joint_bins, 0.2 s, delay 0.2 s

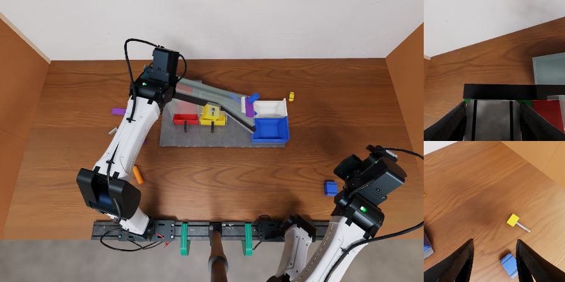R joints -40 45 46 -41 1 0, 201 -418 242, 58 -51 -64, -65 -76 1, 41. L joints -16 105 100 -44 -30 8, 485 200 268, 68 34 -66, -1 -88 -47, 51. Camera 49 9 891, 32 1 -95, 0 -100 -1

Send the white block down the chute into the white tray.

128 128 128 128 128 128 113 128 127 125 131 128 128 176
